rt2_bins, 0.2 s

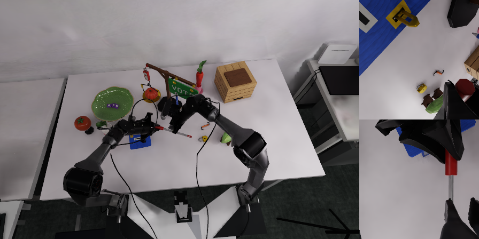R 298 25 187, 4 47 -88, 94 -31 -12, 19. L 317 103 147, 37 -57 -74, 71 -34 62, 15. Camera -148 1 1034, 49 -1 -87, -7 -100 -3

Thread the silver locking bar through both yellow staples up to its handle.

0 133 135 125 130 125 129 205 122 135 133 130 123 121 255
